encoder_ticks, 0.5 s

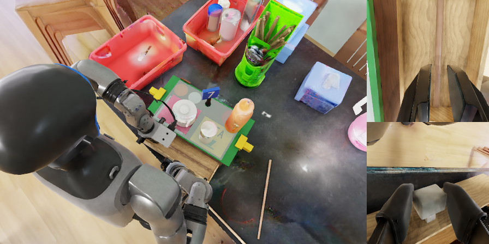R joints 20 -29 -2 -35 -78 -70 48, 83 -96 38, 10 45 -89, 14 88 46, 31. L joints -78 25 -92 -15 -73 61 13, 156 -32 53, 2 -29 -96, -99 11 -6, 15. Camera -4 -202 809, 31 15 -94, 43 -90 -1
2277,1716,2027,1654,1161,1254,2595,31,1159,2328,1007,1876,1221,2739,2192,15

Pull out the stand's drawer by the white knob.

2277,1716,2027,1654,1161,1254,2595,8,1085,2374,1104,1782,1054,2829,2269,14
